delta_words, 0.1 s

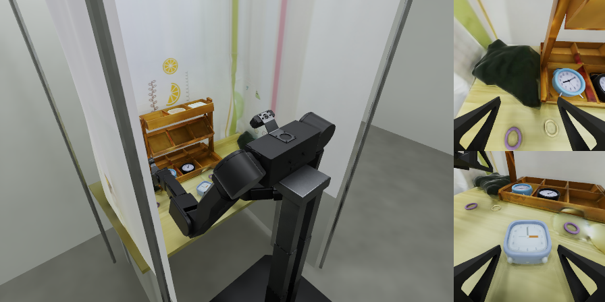R -84 999 1105, -76 41 50, 55 -1 84, 97. L -386 932 1101, -50 61 61, 78 1 63, 97. Base. Camera 1045, 0 56 83, 100 0 0

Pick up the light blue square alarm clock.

R left 8 down 9 away 3 tipaway 0 open 2 L right 0 tipaway 0 open 1
